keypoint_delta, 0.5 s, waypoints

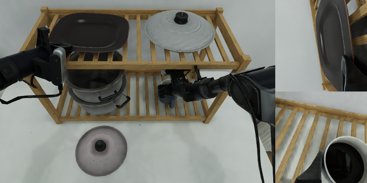R 144 627 504, -19 73 66, 96 0 28, 86. L -200 349 422, 47 33 82, -15 94 -29, 8. Camera 742, 1 79 61, 100 -1 0

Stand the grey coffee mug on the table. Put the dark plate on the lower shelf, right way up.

R503479492539500511461501488 L497477495501493502499508497
